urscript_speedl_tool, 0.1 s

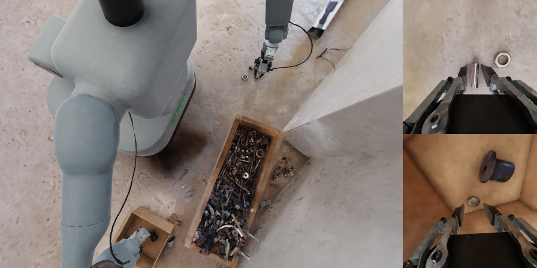R -325 1091 -381, -15 97 -21, 73 -3 -68, 47. L 327 1108 515, -3 96 -27, -97 3 23, 30. Camera 1121, 0 99 15, 100 0 0

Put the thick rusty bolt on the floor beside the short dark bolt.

speedl(in_tool([0.000, 0.000, 0.000, 0.00, 0.00, 0.00]), a=5) # right
rq_move(133) # right
speedl(in_tool([0.000, 0.000, 0.000, 0.00, 0.00, 0.00]), a=5) # left
rq_move(177) # left
